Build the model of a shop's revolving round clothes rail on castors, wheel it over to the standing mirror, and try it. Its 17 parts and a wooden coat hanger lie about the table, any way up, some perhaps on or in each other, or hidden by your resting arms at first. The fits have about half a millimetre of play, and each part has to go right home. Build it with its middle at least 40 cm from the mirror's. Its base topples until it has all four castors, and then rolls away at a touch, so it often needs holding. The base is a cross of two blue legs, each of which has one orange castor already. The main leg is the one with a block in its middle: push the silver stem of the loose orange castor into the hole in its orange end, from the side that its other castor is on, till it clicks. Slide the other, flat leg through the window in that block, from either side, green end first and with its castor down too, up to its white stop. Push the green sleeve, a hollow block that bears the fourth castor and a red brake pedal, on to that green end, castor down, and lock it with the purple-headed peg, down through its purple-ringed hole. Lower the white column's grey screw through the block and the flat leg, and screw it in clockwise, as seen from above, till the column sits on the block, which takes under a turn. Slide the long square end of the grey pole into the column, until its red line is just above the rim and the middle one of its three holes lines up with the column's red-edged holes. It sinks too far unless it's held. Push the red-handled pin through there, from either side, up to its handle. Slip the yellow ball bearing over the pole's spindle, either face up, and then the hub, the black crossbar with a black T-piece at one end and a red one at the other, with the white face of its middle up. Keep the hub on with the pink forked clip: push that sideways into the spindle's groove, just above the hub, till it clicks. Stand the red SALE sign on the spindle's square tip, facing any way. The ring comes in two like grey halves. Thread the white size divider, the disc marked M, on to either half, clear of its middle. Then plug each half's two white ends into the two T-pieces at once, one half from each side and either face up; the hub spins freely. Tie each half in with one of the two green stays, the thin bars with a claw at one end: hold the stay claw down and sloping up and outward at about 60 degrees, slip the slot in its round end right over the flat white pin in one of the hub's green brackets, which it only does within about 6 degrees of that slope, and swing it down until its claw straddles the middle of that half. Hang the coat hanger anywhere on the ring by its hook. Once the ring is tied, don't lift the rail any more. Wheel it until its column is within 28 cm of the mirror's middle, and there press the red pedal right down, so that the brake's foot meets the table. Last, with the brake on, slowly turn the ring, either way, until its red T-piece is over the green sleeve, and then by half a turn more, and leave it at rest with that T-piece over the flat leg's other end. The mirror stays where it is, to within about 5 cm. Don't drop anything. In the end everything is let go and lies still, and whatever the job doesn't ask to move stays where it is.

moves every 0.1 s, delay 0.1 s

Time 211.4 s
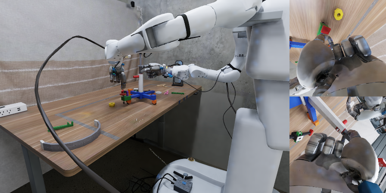C516 R495533516414529458543498410014e648538521 L468560491500600500453500588000e516490384

L502507500
L501508500
L501507500
L502508500
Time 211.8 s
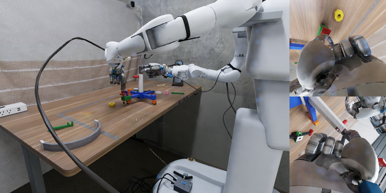C516 R495533516414529458543498410014e648538521 L468562491500600500453500588000e516491385

L502508500
L502507500
L502507500
L502508500
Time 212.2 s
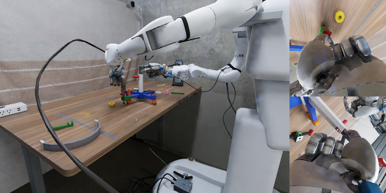C516 R495533516414529458543498410014e648538521 L468564491500600500453500588000e516492385

L502508500
L502508500
L502508500
L503509498
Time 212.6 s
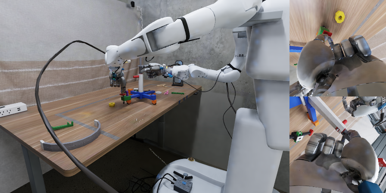C516 R495533516414529458543498410014e648538521 L467566491499600501453499588000e516492386

L503511498
L503512498
L503511498
L503511498
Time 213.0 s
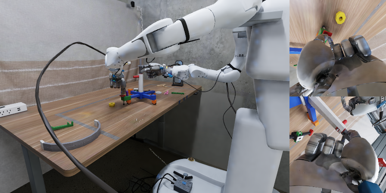C516 R495533516414529458543498410014e648538521 L467568491499600501453499588000e516493387

L503512498
L503511497
L504510497
L504510496
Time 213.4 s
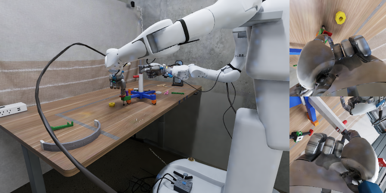C516 R495533516414529458543498410014e648538521 L467569492499600502453498588000e516494387

L504510496
L500500500500500500500
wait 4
R500500500500500500520
R500500500500500500520
R500500500500500500514
hold
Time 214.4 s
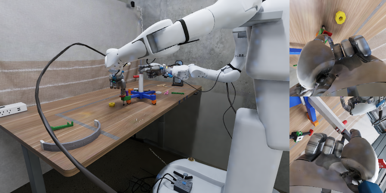C516 R495533516414529458543498410028e648538521 L467569492499600502453498588000e516494388

hold
hold
hold
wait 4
R512496506 L499485499
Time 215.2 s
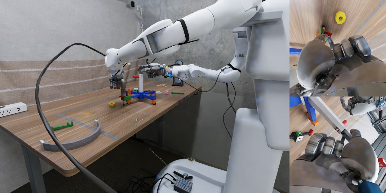C516 R495533516414529458543498410029e649538521 L467569492499600502453498588000e516493387

R524492512 L499469499500498499500
R530492516 L493451501503495499514
R530492516 L488441503505493500510
R525484512504499498500 L482443498506488498522
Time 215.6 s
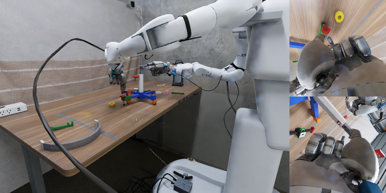C516 R503530520414528458544499410029e656536524 L467559490502600501448500586006e516490383

R520475510507497498500 L479445496507483496517
R511458505512494497500 L475467492507479495532
R505450502517493495500 L475487492507478494526
R498436499523490496500 L479516491506479494517
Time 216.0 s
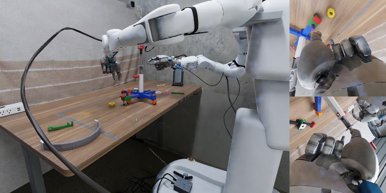C516 R510520522419538456549506413029e661530533 L458544487507599511428498569042e518487375

R495432497527488495500 L481532493506481495508
R493431498530487495500 L488545494505486495500
R492432497532486495500 L491549496504490496500
R492439497533486494500 L493548497503492497500
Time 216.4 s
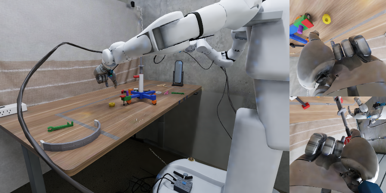C516 R509498520432562460567528431029e651513553 L450557484510597520413499549054e521492373

R492442497533485494500 L493546497502493497500
R491448497534485494500 L496526499501496499500
R490453499535486494500 L498507500e503508503
R490462497534485493500 L497495502e502504501
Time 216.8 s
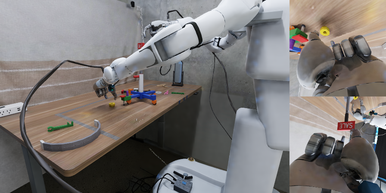C516 R506479517451586485585544471029e636485567 L449573483511597522410501543054e522499377

R490466495533484493500 L497493503
R490474494533484493500 L497494502
R490480493533485493500 L497494503
R490490492532485492500 L498496502
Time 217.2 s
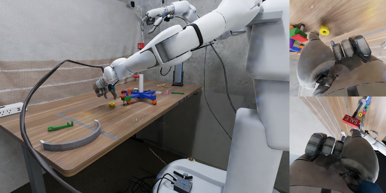C516 R503472515461591513592539507029e624470569 L449572483511597522410501543054e523500377

R490496491532484492500 L499497502
R491505492531485492500 L499497502
R491513492529487492500 L499497501
R492520495522490493500 L499497501
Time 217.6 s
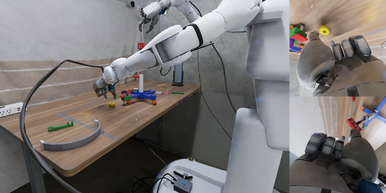C516 R500473512465582545590516540029e609457564 L448572483511597523410501543054e523500377

R492523498517492495500e486484491 L498497502
R492523506510495497500e496491497 L498497501
R493521510505497498500 L499497501
R496513508 L499497502
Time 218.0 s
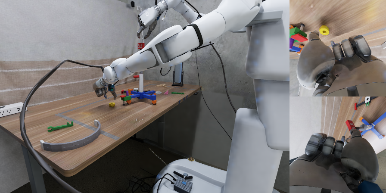C516 R497482512464573558586501551030e603452561 L448572483511597523410501543054e523500377

R499506504 L499497502
L498497501
L498497501
L498497501
L499497501
L499497501
L499497501
L499497501
L499497501
L499498501
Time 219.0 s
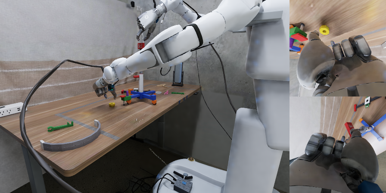C516 R497484514465573559586500551030e604453561 L448572483511597523410500543054e523500377

hold
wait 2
R497509506502502500500 L500510503
R494516510503504499500 L501518506501500499500
R497516506502503498500 L504519505
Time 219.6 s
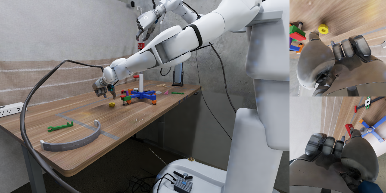C516 R495486516466572561587500549030e603453561 L448573484511596524409499542054e523500378

R497513504501502499500 L504518502
R496511506 L503517502
R497511505501501499500 L504516502
R498508504e500496499 L504513501500500500500
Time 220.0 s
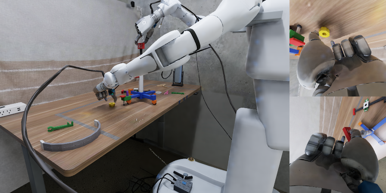C516 R494491519469571563588498547030e603455561 L448578486511596525409500542054e523503381

R498506503e501495500 L503511500
R498504505 L504512500
R498503506 L504511501
R498504505 L504511501
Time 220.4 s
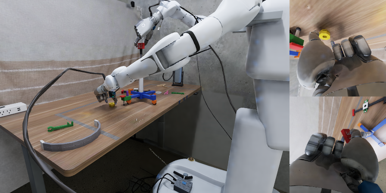C516 R493493520469571563589497546030e603455561 L448581487511596525409499542054e523504382

R498505504 L504511501
R499504503 L503509500
L503506500
R500500500500500500469 L502504499500501500460
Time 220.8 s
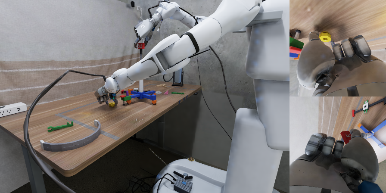C516 R493495522469571563589497546030e603455561 L449583487511596525409499542054e523505384

R500500500500500500469 L502503499500501500460
R500500500500500500493 L502503499499500499470
R500500500500500500493 L502503499499500499470
R500500500500500500493 L502503499499500500470
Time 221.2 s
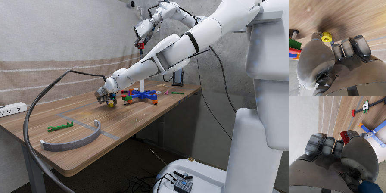C516 R492495522469571563589497546010e603455561 L449583487511596525409499543034e523505384

L502503499
L503504499
L502504499
L502504499
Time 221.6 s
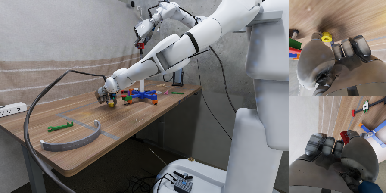C516 R492495522469571563589497546010e603455561 L449583487511596525409499542034e523505383

L502503499
L502503499
L502504499
L502504499
L502503498
L502503499
L502504499
L502504499
L502503499
L502503499
L502503499
L502503499
L502503499
L502503499
L502503499
L502503499
R500496500 L501495499
R500492500 L499487499
R500487500 L496480499
R499483500 L493474501
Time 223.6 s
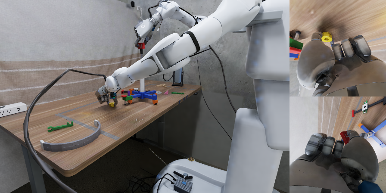C516 R493494522470571563589496546010e603454561 L450582486512597523410501543034e523504382

R498479499 L492472502
R498478498 L492472502
R499486498 L494480502
R499493498 L495488502
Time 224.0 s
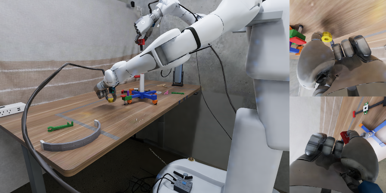C516 R493488522470571563589497546010e603452561 L449575486512596523410501543034e523502380

R499498498 L497494502
R499498498 L497494502
R500498498 L497494502
R500498498 L497494502
R500498498 L496495501
R500498498 L496495501
R500498498 L497495501
R500498499 L497495502
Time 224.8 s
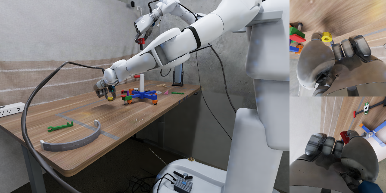C516 R493488522470571563589497546010e603452561 L448574486512596524410500543034e523501379

L497495502
L497495501
L498496501
L498496502
L498496502
L498496501
L498496501
L498496502
L498496501
L498496501
L498496501
L497496501
L497496501
L498497501
L499497501
L499497501
L498497501
L498498501
L498498501
L499497501
L499497501
R506489513500503500493 L499497501
R512477526500506500493 L498498501
R516476544500511502493 L503474504501502500490
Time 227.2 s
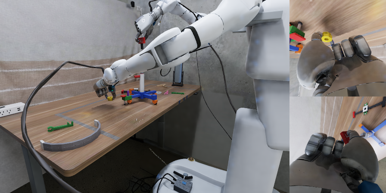C516 R495485524471571564589496545010e605451561 L448573486511596524410500543034e522500379

R519484552500514502493 L507450506500504500490
R523501558499516501493 L508434511501505501490
R524511560499517501493 L509433513501506501490
R524525560499517501493 L513437514500506501490
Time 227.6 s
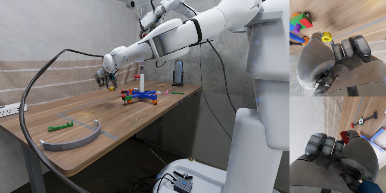C516 R502481544482571568596499527010e615450566 L452555488514596523412501548034e521494375

R524534557499516501493e533513511 L514438514501506502490
R524543552499515500493e531515508 L518439516501507502490
R523546551499515499493 L520441516500506501490
R522551546499513499493 L523442519501506501490
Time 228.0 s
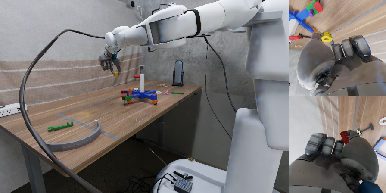C516 R511492566495571570600502505010e627456570 L459533494516596521417502555034e519487374

R521555545499513499493 L526443520501507501490
R521559541498512499493 L530447521501507501490
R520560539498512499493 L532448523501507501490
R521562539499512499493 L536453524501508501490
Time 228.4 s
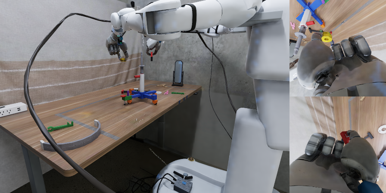C516 R517511583506572569599503488010e635464571 L470512501518596520422502562034e516481376

R520564537499511499493 L539455526501508501490
R520566535498510498493 L541462526501507501490
R520566534498510498493 L541467525501507501490
R518565532499510499493 L535480520500505501490e495501518
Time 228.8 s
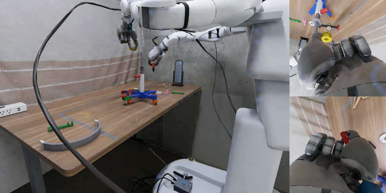C516 R523533598515573567596504474010e638472570 L486497511519596518429501570034e513478382

R517565528499509499493 L528490517500504501490e497504515
R514561521499507499493 L518502511
R513556518500506498493 L509510505
R510547512500504498493 L503510502
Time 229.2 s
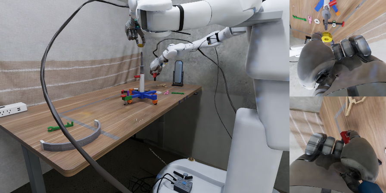C516 R527555609522573564593504463010e637480569 L495493516519597518432500573034e512478387

R507540507e496521494 L502506500
R505532504e497518495 L501502500
R504529501
R503517501
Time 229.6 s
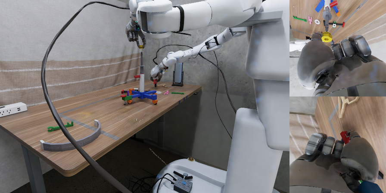C516 R529569611524573563592503461010e634487567 L496495516519597517432500573034e512479387

R503508500
R502502501
R502502501
R502502501
R502502501
R502502501
R502502501
R501501501
